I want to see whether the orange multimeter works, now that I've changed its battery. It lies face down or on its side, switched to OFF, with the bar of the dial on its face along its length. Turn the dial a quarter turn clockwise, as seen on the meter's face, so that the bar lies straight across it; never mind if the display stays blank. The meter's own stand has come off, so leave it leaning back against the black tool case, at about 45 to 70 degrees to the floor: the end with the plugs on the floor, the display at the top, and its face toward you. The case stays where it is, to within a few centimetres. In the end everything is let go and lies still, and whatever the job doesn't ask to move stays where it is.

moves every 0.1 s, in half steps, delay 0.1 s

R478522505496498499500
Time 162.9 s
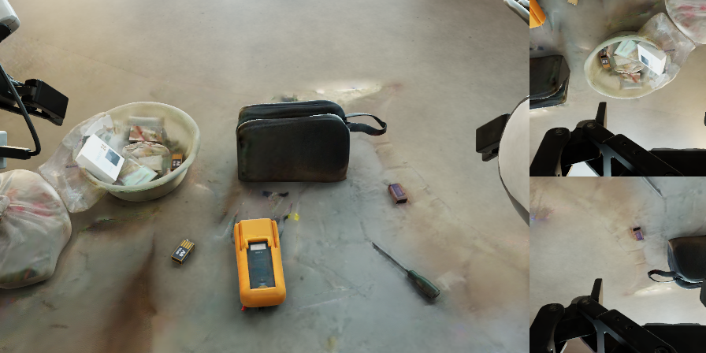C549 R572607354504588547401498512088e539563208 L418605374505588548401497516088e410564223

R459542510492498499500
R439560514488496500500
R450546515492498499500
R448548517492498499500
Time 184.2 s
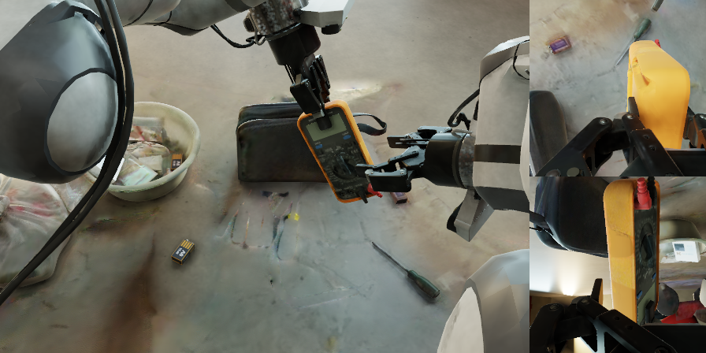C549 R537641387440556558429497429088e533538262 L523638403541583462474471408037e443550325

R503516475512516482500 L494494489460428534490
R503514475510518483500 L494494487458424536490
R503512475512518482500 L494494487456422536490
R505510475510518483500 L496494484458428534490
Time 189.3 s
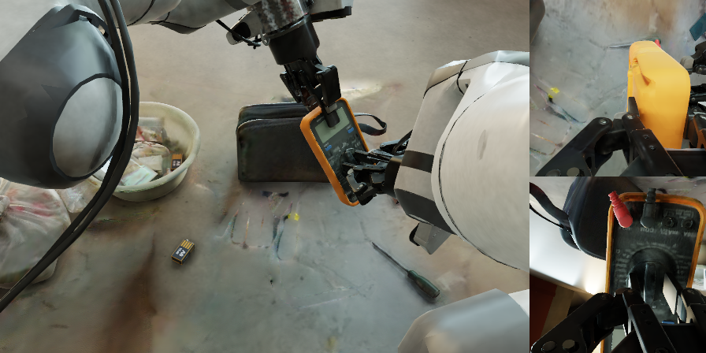C549 R532649392458556571425523438023e529538264 L522637402541583462543445429037e444550324

R498498498495506507482
R498498498480526533490
R498498498465546559490
R498498498454560577490
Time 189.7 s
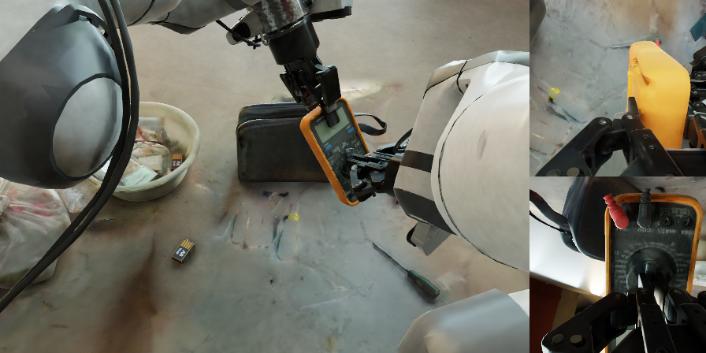C549 R532649392458556571423519440010e529538264 L522637402541583462543445428037e444550324

R498498498449566585490
R498498498447570590490
R498498500447570590490
R498498500447570590490
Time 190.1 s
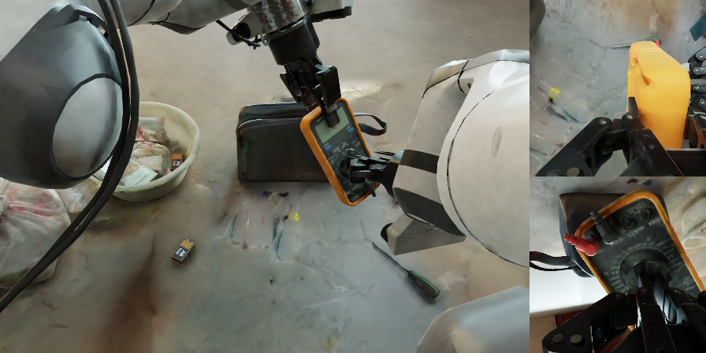C549 R532649391458557571409468473010e531538264 L522637402541583462543445428037e444550324

R498498500448570592490
R498500500446572592490
R498500500446572592490
R500500500460550566490
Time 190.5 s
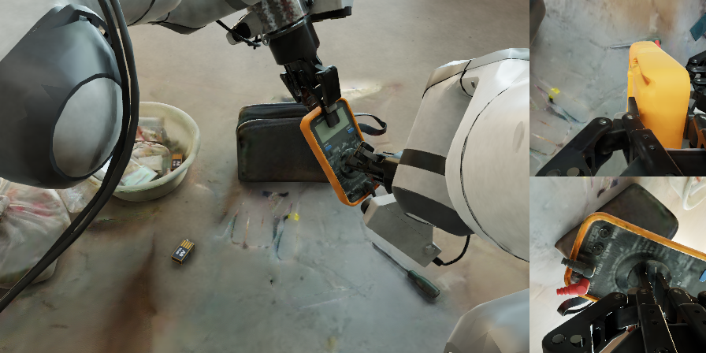C549 R532649391458556571432429516010e534537264 L522637402541583462543445428037e444550324

R500500500477530539490
R500500500487514520490
R500500500492508513490
R500500500495504509490
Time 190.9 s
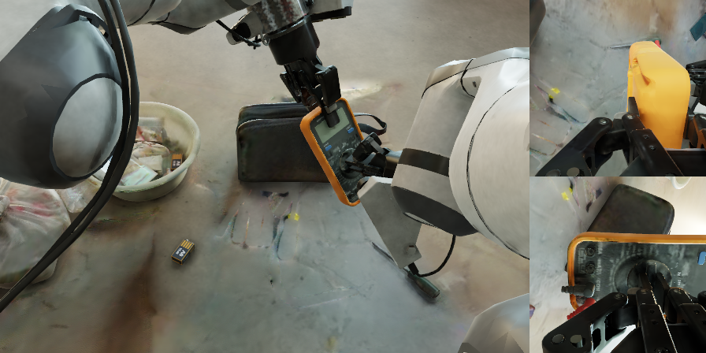C549 R532649391459556572451420534010e535537264 L522637402541583462543445428037e444550324

R500500500495502507490
R500500500497502504490
hold
hold
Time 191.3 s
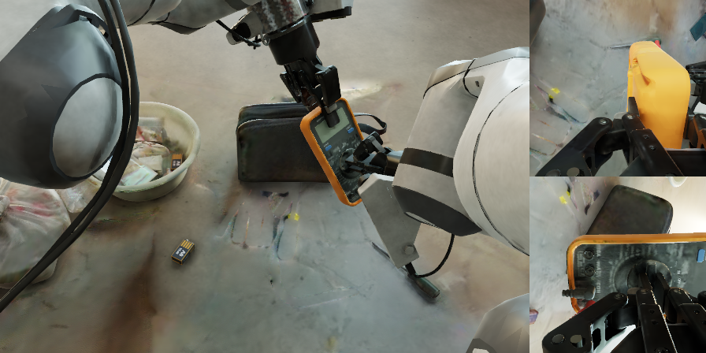C549 R532649391458556572454419537010e536537264 L522637402541583462543445428037e444550324

hold
hold
hold
hold
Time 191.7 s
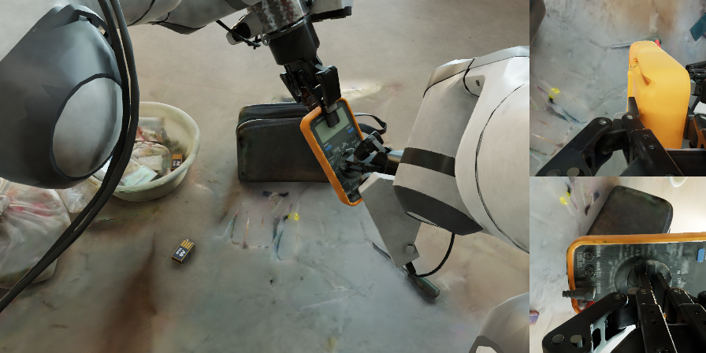C549 R532649392458556571454419537010e536537264 L522637402541583462543445428037e444550324

R500498498500498500522
R501496496500500500522
R508488483500500500521
R514480470500500500512
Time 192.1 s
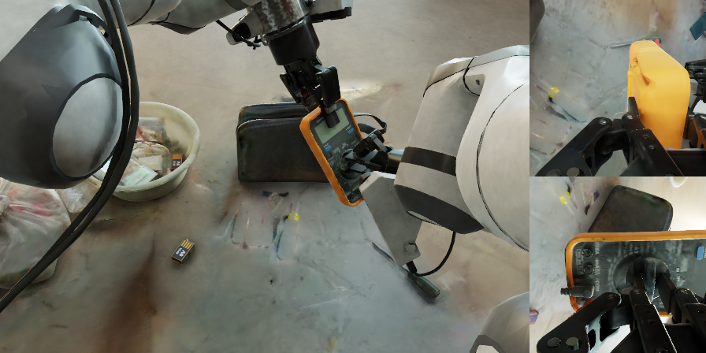C549 R532649392458557571454419537024e536537263 L522637401541582461543445428037e444550324

R525464448
R531448427 L503498506
R535452433 L492514515509512505490
R537460443504498503500 L483530524515524510490
